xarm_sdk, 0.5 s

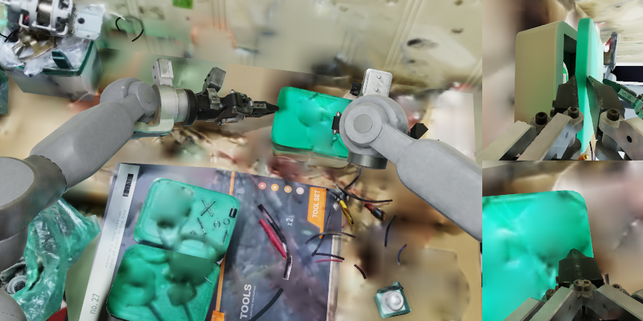R 637 -171 76, 48 -6 -87, -14 -99 0, 0. L 662 -14 85, 26 -89 -38, -6 -41 91, 11. Camera 115 16 1010, 42 3 -91, 6 -100 0
right.set_servo_cartesian([637.2, -171.4, 76.1, -179.7, -29.0, -7.9])
right.set_gripper_position(0)
left.set_servo_cartesian([661.8, -14.0, 84.5, 112.9, -9.1, 12.4])
left.set_gripper_position(105)

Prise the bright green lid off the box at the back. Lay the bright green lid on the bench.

right.set_servo_cartesian([636.9, -169.1, 124.7, -180.3, -27.9, -7.7])
right.set_gripper_position(145)
left.set_servo_cartesian([661.6, -14.9, 96.5, 109.7, -7.9, 12.7])
left.set_gripper_position(0)
